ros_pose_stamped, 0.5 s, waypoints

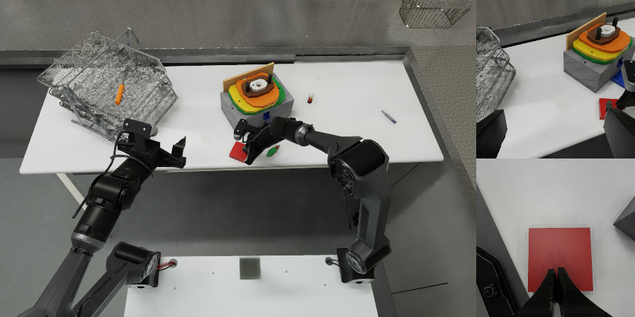R 365 -2 50, 21 45 -87, 91 -42 1, 0. L 252 207 293, 84 -27 -46, -32 -95 -2, 83. Camera -141 47 895, 49 -2 -87, -3 -100 1
right_pose: {position: {x: 0.3646, y: -0.0020, z: 0.0501}, orientation: {x: -0.814, y: -0.521, z: -0.219, w: 0.136}}
right_gripper: {position: 0.0000}
left_pose: {position: {x: 0.2515, y: 0.2067, z: 0.2934}, orientation: {x: 0.844, y: -0.143, z: 0.512, w: 0.073}}
left_gripper: {position: 0.0834}

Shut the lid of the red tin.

right_pose: {position: {x: 0.3648, y: -0.0055, z: 0.0548}, orientation: {x: -0.817, y: -0.519, z: -0.212, w: 0.133}}
left_pose: {position: {x: 0.2515, y: 0.2067, z: 0.2933}, orientation: {x: 0.844, y: -0.142, z: 0.512, w: 0.073}}
left_gripper: {position: 0.0836}
